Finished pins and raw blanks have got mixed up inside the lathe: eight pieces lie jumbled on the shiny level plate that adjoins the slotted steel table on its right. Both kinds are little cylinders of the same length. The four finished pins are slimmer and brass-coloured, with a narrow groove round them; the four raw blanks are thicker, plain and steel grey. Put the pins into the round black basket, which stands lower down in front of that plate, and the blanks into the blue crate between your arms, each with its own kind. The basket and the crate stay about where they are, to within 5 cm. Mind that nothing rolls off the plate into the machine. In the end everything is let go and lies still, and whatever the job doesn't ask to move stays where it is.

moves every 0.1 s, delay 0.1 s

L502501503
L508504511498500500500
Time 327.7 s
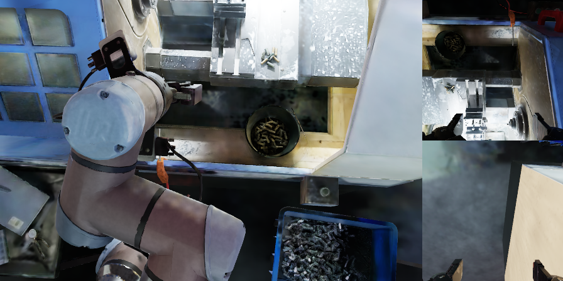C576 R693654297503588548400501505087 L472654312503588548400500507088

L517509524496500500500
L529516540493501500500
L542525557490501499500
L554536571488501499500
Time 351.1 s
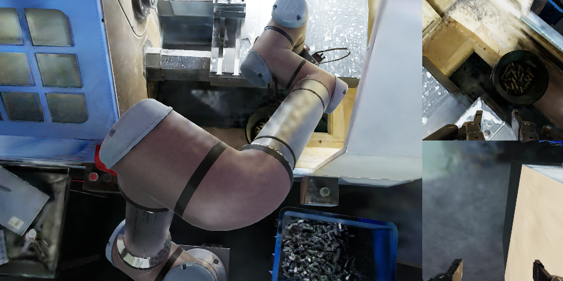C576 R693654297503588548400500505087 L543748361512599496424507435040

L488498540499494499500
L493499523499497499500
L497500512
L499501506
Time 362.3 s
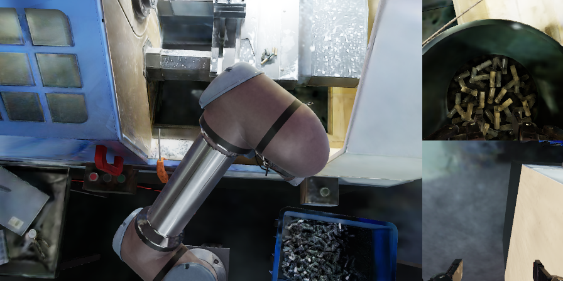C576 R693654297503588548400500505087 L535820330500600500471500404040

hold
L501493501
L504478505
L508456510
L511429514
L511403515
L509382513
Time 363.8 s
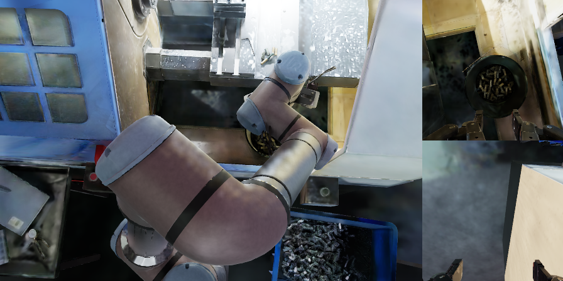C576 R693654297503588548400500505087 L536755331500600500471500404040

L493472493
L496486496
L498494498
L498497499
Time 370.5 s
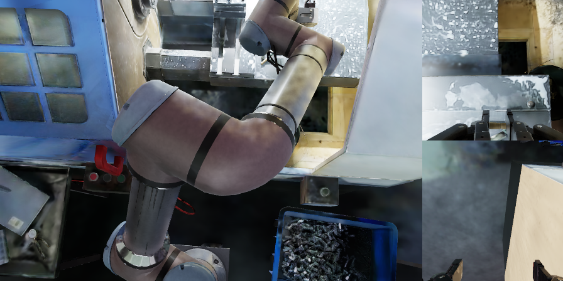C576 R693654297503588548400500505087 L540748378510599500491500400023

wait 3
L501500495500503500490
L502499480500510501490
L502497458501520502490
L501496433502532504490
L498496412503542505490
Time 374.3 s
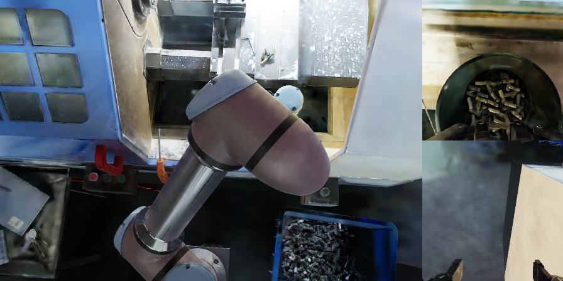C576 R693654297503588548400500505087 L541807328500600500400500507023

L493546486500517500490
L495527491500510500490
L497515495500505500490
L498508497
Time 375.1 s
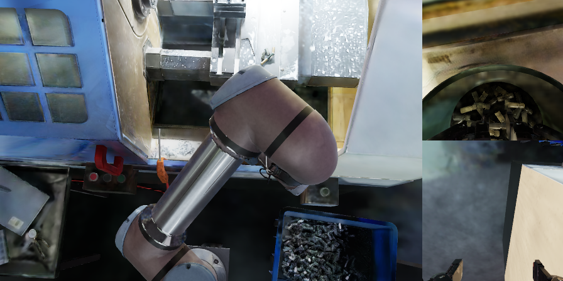C576 R693654297503588548400500505087 L539821324500600500403500526023

hold
hold
hold
hold
L500498501500500500517
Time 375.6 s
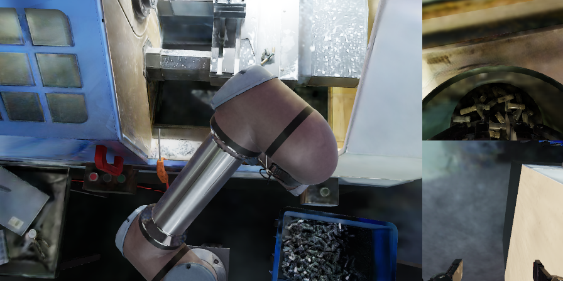C576 R693654297503588548400500505087 L539822324500600500403500526023

L500498501500500500517
L500495501500500500517
L500493501500500500517
L500493501500500500512
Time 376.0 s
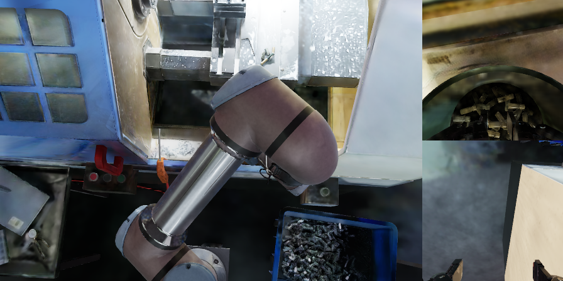C576 R693654297503588548400500505087 L539821324500600500403500526034

L499495500
L499497499
L499498499
hold
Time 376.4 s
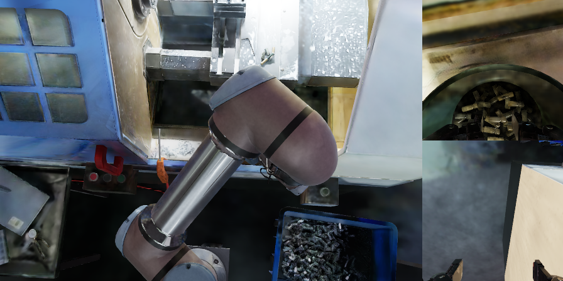C576 R693654297503588548400500505087 L539820324500600500403500526040

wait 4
L501495502500501500500
L503480505500505500500
L505458509500510500500
L507433511500516500500
L506408512500521500500
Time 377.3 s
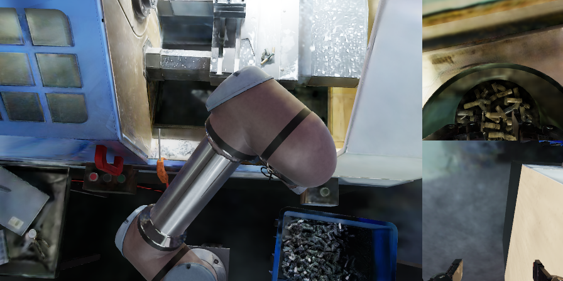C576 R693654297503588548400500505087 L540813325500600500405500531040

L502388509500526500500
L496375504500529500500
L489370497500531500500
L489400495500524500500
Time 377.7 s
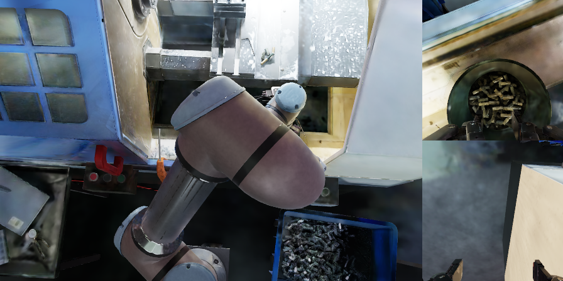C576 R693654297503588548400500505087 L540790327500600500412500548040

L485405489500523500500
L482414486500521500500
L481422484500519500500
L483437486500516500500
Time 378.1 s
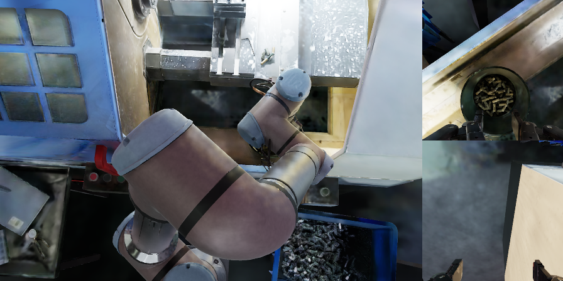C576 R693654297503588548400500505087 L537763325500600500425500566040

L487458490500511500500
L492475493500506500500
L495487497500503500500
L498494498
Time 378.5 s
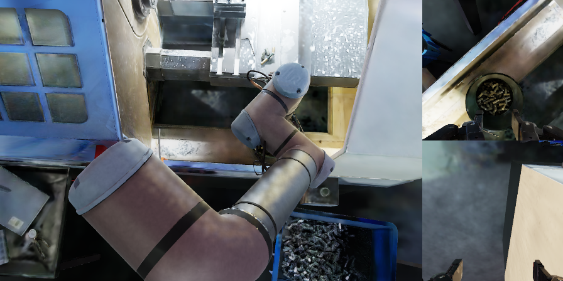C576 R693654297503588548400500505087 L534753322500600500431500573040

L499498499
hold
hold
hold
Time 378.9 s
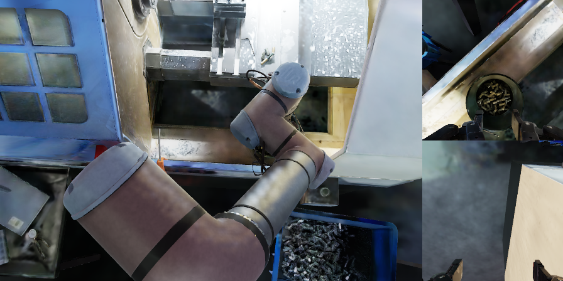C576 R693654297503588548400500505087 L534753322500600500432500573040

L502499506500501500500
L507497522500503499500
L513493546500507498500
L518490573499510497500
L519488597499514496500
L516487614500516496500
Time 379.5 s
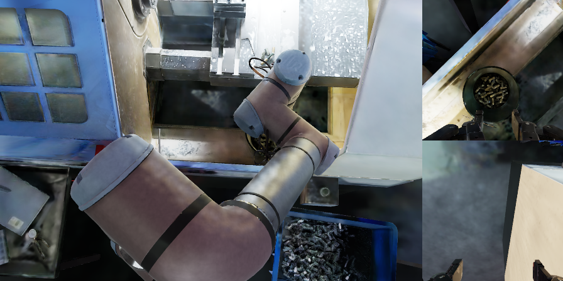C576 R693654297503588548400500505087 L536751331501600500435501576040

L509489622500517495500
L502491619501517495500
L496494606501515496500
L494497582501512497500
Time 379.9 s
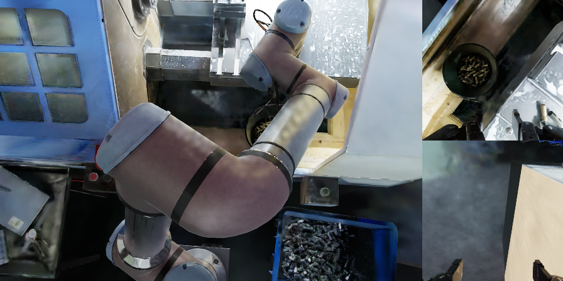C576 R693654297503588548400500505087 L539748362505600500448503585040

L494499555500508498500
L496500533500505499500
L498501517
L499501508
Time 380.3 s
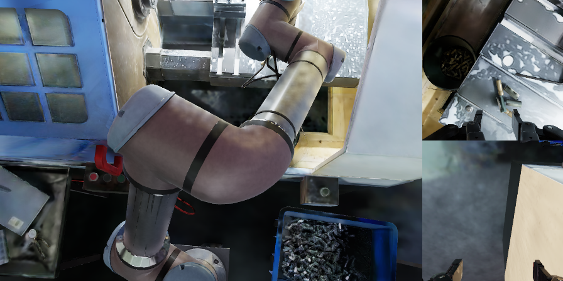C576 R693654297503588548400500505087 L537747374507600500453504588040

L500501504
L500501502
hold
hold
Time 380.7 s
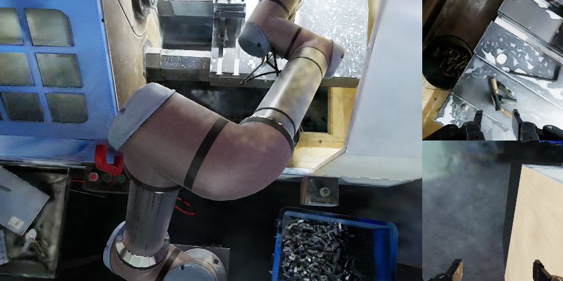C576 R693654297503588548400500505087 L537747376507600499454504589040

hold
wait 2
L500503500500499502479
L500505500500499504479
L500507500501499506479
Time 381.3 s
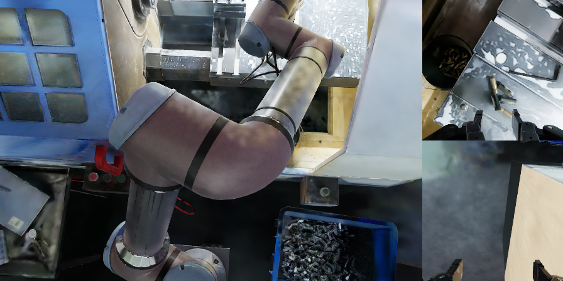C576 R693654297503588548400500505087 L537748376507600499454504589040

L500508499501500507490
L500510500501500506493
L500511500500500504500
L500510500
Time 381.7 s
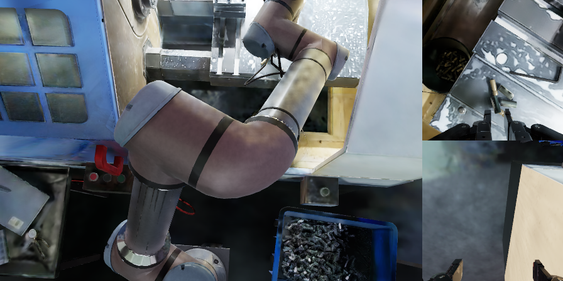C576 R693654297503588548400500505087 L537750376502600500453501589019

L500510500
L500508500
L501506500
L501505500
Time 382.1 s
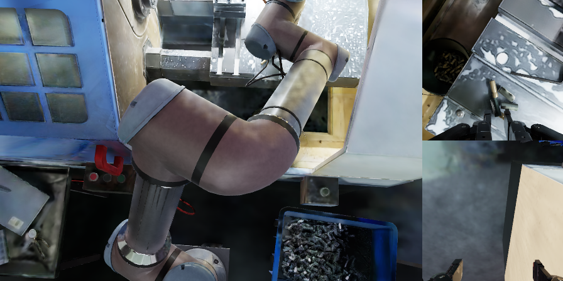C576 R693654297503588548400500505087 L537752376500600499453501588019

L501504500
L500503499
L500502499
L500501499500500500481
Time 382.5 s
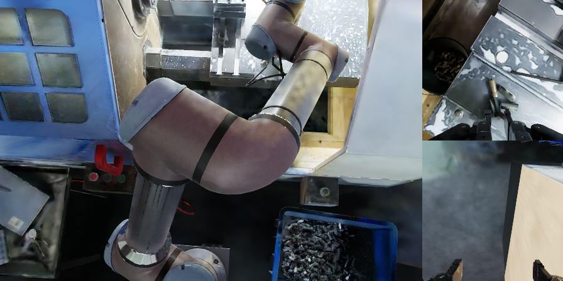C576 R693654297503588548400500505087 L537753376500600500453501588019

L500501499500500500481
L500501499500500500481
hold
L500500499500500500489
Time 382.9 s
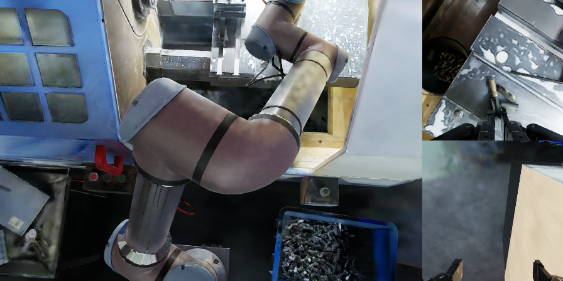C576 R693654297503588548400500505087 L537753376500600500453500588011

L500500499500500500489
L500500499500500500489
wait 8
L500496499
L500492499
L500488499
L500484500
L501479501500500493490
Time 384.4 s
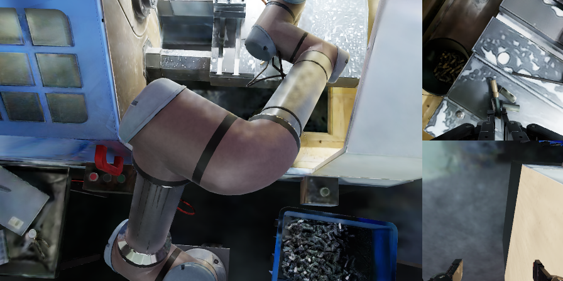C576 R693654297503588548400500505087 L537752376500600499453501588011

L502475502500500486490
L501479502500500486490
L500484502500500489490
L500489501500500493490
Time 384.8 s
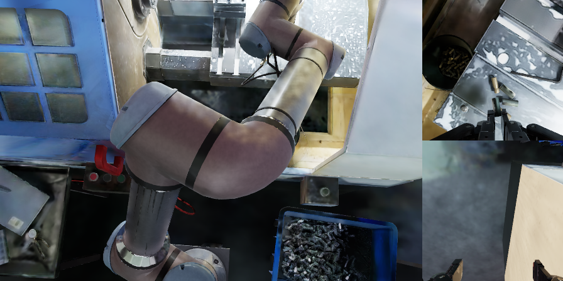C576 R693654297503588548400500505087 L537748376509600499453505588011

L500493501500500496490
L500495501
L500496501
L500496501
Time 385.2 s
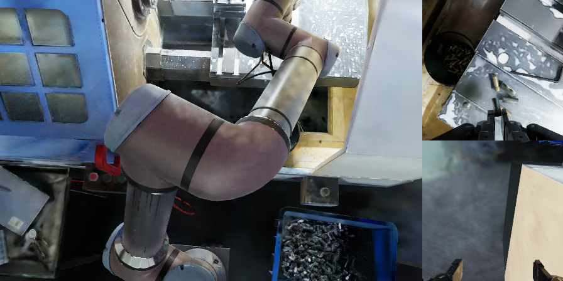C576 R693654297503588548400500505087 L537747376512599499454507588011

L500497501
hold
hold
hold
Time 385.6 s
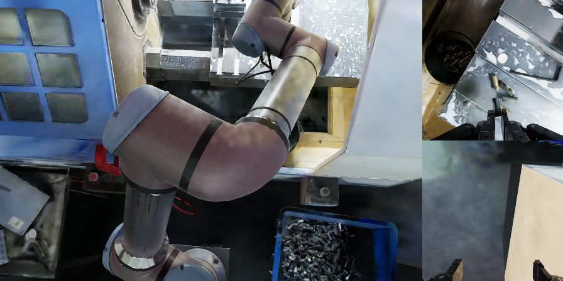C576 R693654297503588548400500505087 L537746376513599499454507588011

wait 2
L503498495500501501490
L511493478500504501490
L521484453500509502490
L530475422500514502490
L535469391500520503490
L528474406500517503490
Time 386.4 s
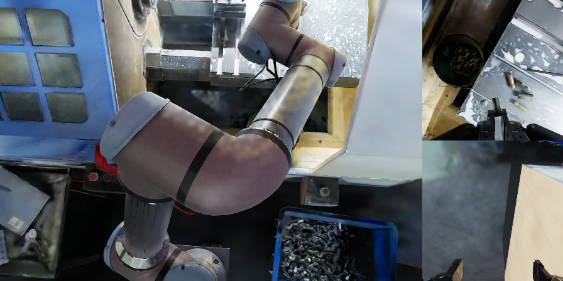C576 R693654297503588548400500505087 L542742367511599499459506591011

L524474386501520503490
L515477368501524504490
L509483391501519503490
L499488375501523503490
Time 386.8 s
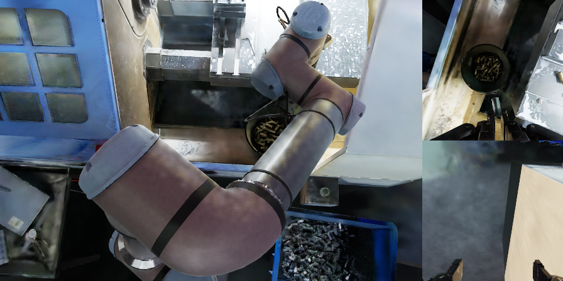C576 R693654297503588548400500505087 L549734336508600497477504597011

L485495365502526503490
L484499391501521503490
L472507383502524503490
L460516384502526503490
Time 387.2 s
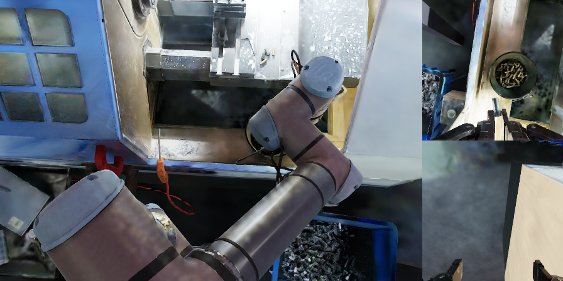C576 R693654297503588548400500505087 L547732307505600497496503600011

L448525383502528503490
L456523410502522503490
L452529420502521503490
L453532433502519502490
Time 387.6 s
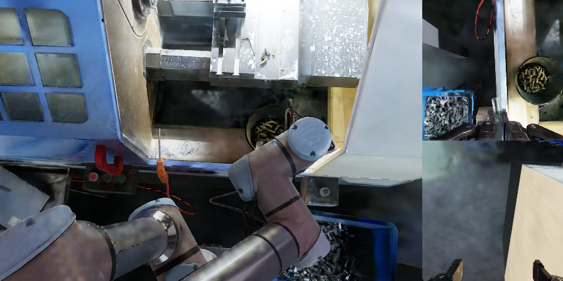C576 R693654297503588548400500505087 L537736281502600499517501599011

L455532443502517502490
L463528457501514501490
L474520472501510501490
L484513484500506501490
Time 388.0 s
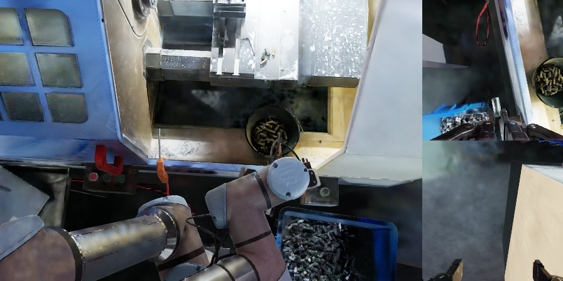C576 R693654297503588548400500505087 L527743268501600500530500596011

L491508492500503501490
L495505496
L497503498
L498502498
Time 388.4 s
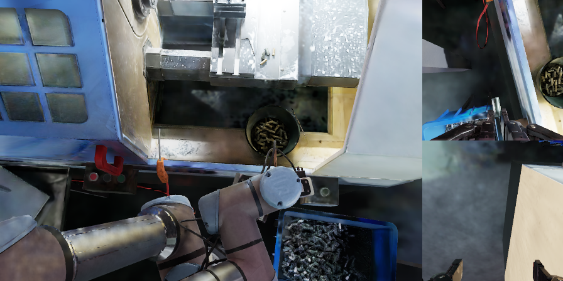C576 R693654297503588548400500505087 L525745267500600500532500595011

L498502499
hold
hold
hold
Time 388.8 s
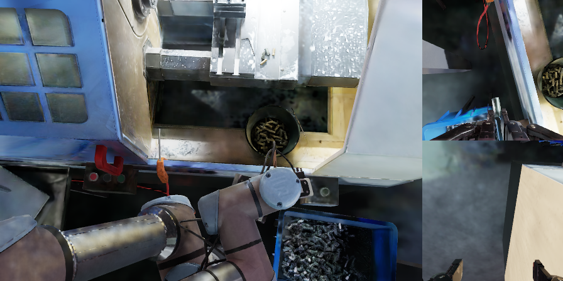C576 R693654297503588548400500505087 L525745266500600500532500595011

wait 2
L504500500
L511501500500502499490
L523503500500504500490
L538506500500507499490
L553511498500510500490
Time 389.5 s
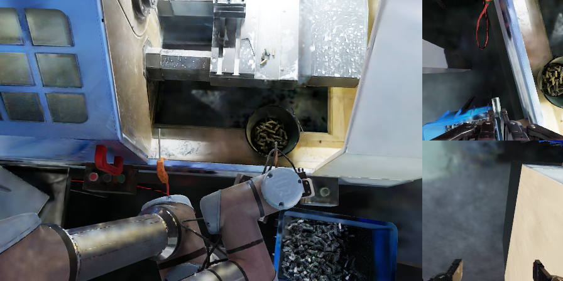C576 R693654297503588548400500505087 L528746266500600500534500594011

L568518496500512500490
L580526492500514500490
L591537486500516500490
L598548479500518500490
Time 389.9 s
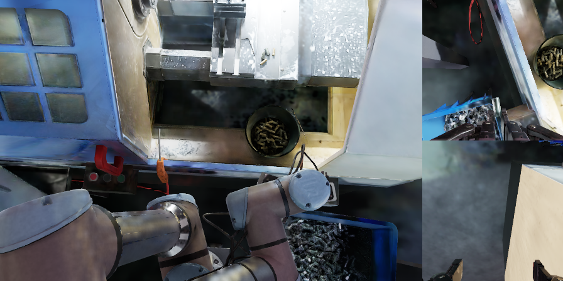C576 R693654297503588548400500505087 L542750266500600500542500591011

L602561471500520499490
L602574463500521499490
L577560469500516499490
L573569462500516500490
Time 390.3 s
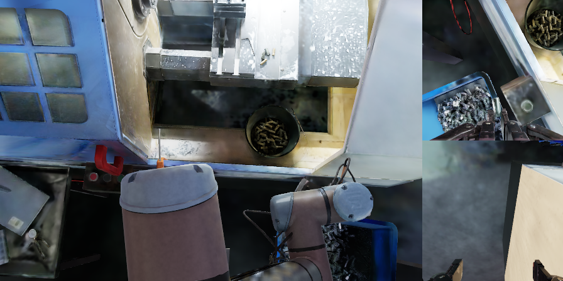C576 R693654297503588548400500505087 L568765259500600500557500582011

L567579457500517500490
L566592449500518500490
L560603443500519500490
L544583454500515500490
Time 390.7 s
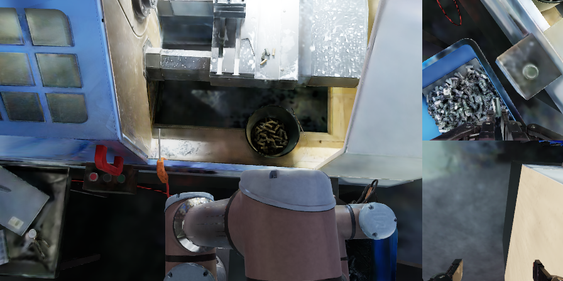C576 R693654297503588548400500505087 L584784249500600500568500574011

L535585454500515500490
L526586454500514500490
L519589453500515500490
L513588455500514500490
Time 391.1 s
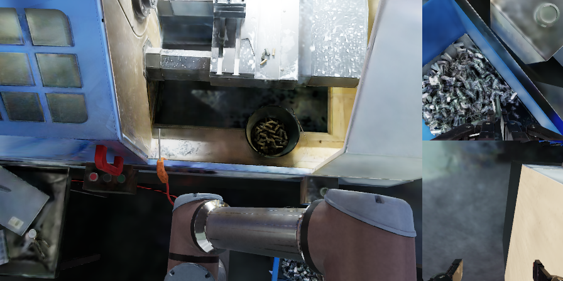C576 R693654297503588548400500505087 L593805238500600500576500565011

L507581459500513500490
L502568467500511500490
L500550475500508500490
L499533484500505500490
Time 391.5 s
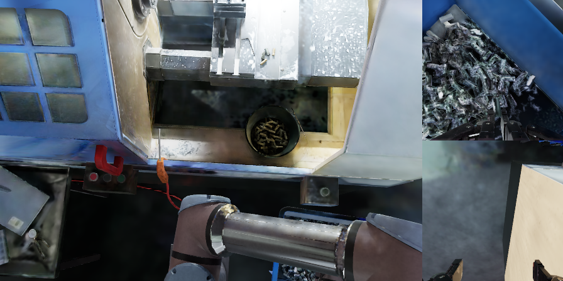C576 R693654297503588548400500505087 L594823229500600500583500556011

L499519491
L500510495
L500505497
L501502498
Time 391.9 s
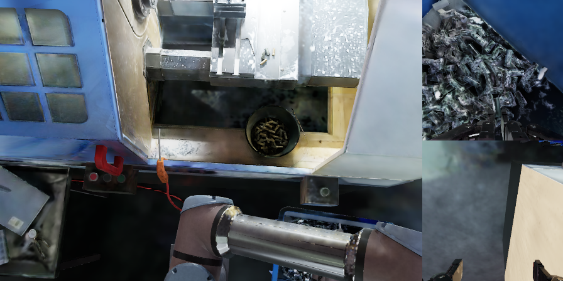C576 R693654297503588548400500505087 L594828227500600500584500555011

hold
hold
hold
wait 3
L500499501500500500530
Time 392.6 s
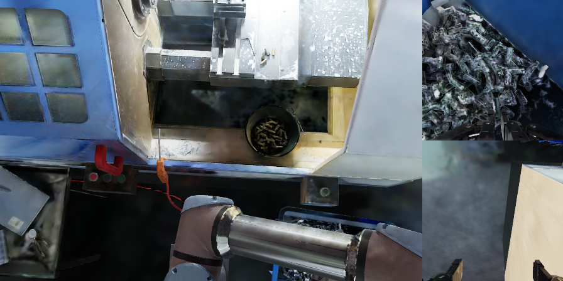C576 R693654297503588548400500505087 L594828226500600500584500554011

L500498501500500500530
L500496500500500500530
L500493500500500500530
L500494500500500500519
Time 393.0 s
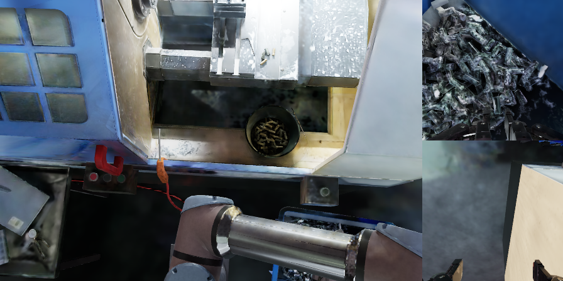C576 R693654297503588548400500505087 L594828226500600500584500554037

L499496500
L499498500
hold
hold
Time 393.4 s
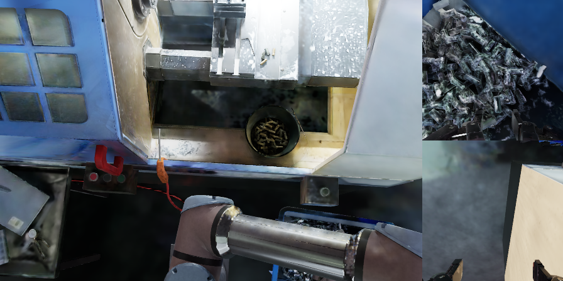C576 R693654297503588548400500505087 L594827226500600500584500554040

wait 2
L501492499
L501471495
L500443491
L494418487
L487403486
L482404487
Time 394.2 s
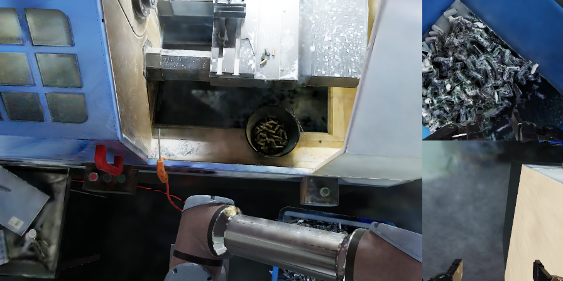C576 R693654297503588548400500505087 L594812224500600500584500554040

L481421490
L485446494
L489468497
L494484498
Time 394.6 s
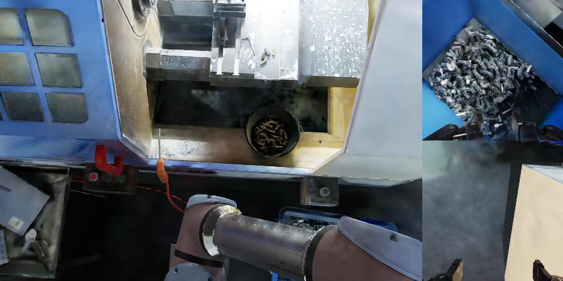C576 R693654297503588548400500505087 L590795222500600500584500554040

L497493499
L498497499
hold
hold
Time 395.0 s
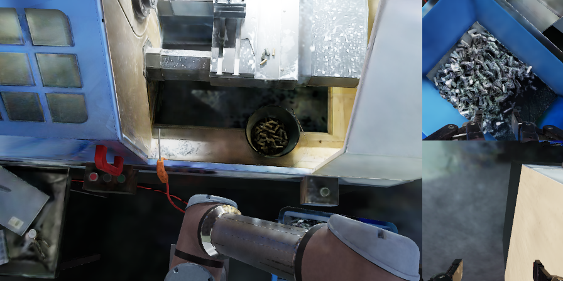C576 R693654297503588548400500505087 L589792222500600500584500554040

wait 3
L499497504500498500500
L496488514500494500500
L490474530500488500500
L481457549500481500500
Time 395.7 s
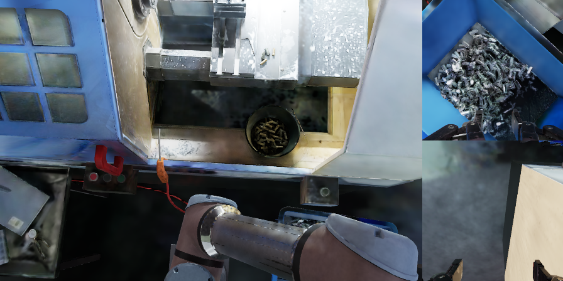C576 R693654297503588548400500505087 L589791223500600500583500556040

L469442566500473500500
L454430581500466500500
L437423589500460500500
L446440571500468500500
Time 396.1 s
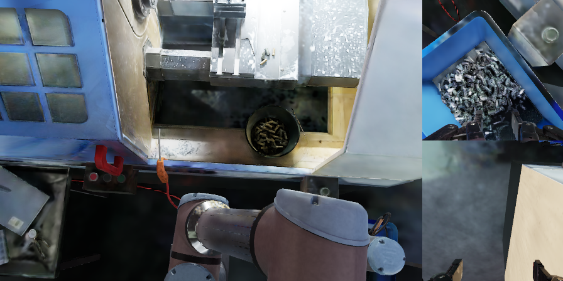C576 R693654297503588548400500505087 L582779237500600500570500571040

L432439571500465500500
L418441568500463500500
L402440568500459500500
L419454552500467500500
